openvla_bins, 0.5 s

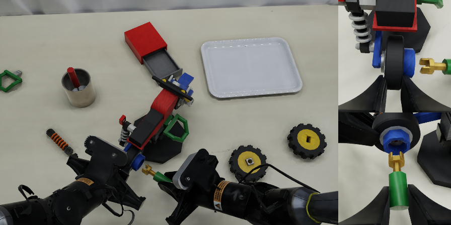R -3 145 669, -73 -4 68, 54 -65 54, 19. L -98 117 665, 30 -15 94, 85 49 -20, 18. Camera 737, 4 -47 -88

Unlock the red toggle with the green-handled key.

128 128 128 127 128 128 0 128 128 128 128 129 127 0
